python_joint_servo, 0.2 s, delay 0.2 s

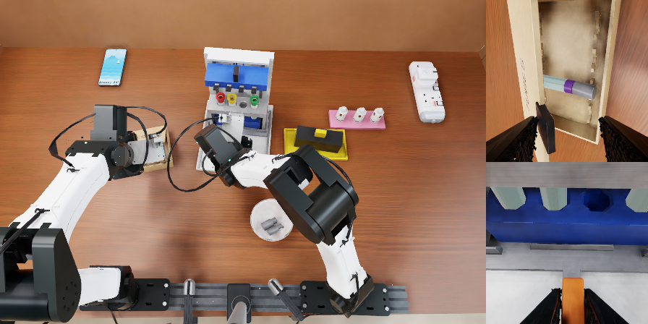R joints 45 121 67 2 35 37, 411 10 38, 76 -6 -65, -8 -100 0, 12. L joints -1 81 48 -31 -5 78, 324 266 110, 44 10 -89, -87 -20 -45, 41. Camera -44 -21 886, 41 1 -91, 1 -100 0
right.servo_j([0.786, 2.120, 1.167, 0.033, 0.604, 0.641])
right.gripper.move(0.012)
left.servo_j([-0.020, 1.421, 0.842, -0.543, -0.094, 1.358])
left.gripper.move(0.041)

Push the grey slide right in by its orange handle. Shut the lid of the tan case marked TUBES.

right.servo_j([0.748, 2.127, 1.224, 0.053, 0.594, 0.607])
right.gripper.move(0.000)
left.servo_j([-0.039, 1.480, 0.663, -0.371, -0.062, 1.332])
left.gripper.move(0.040)
